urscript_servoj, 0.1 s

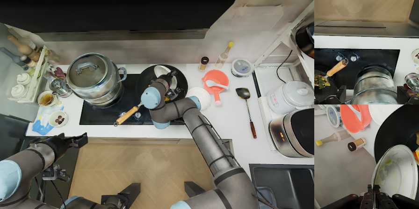R joints 106 -68 94 -161 -122 -31, 716 -82 278, 73 -34 -60, -24 69 -68, 6. L joints 71 -126 111 -102 -81 -14, 376 337 397, 48 1 -88, 3 100 2, 88. Camera 268 -17 1007, 35 2 -94, -3 -100 -4
servoj([1.8559, -1.1896, 1.6333, -2.8072, -2.1315, -0.5388]) # right
rq_move(239) # right
servoj([1.2451, -2.1945, 1.9347, -1.7824, -1.4169, -0.2523]) # left
rq_move(0) # left

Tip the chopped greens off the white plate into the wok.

servoj([1.7457, -1.2020, 1.4401, -2.3426, -1.9844, -0.2680]) # right
rq_move(255) # right
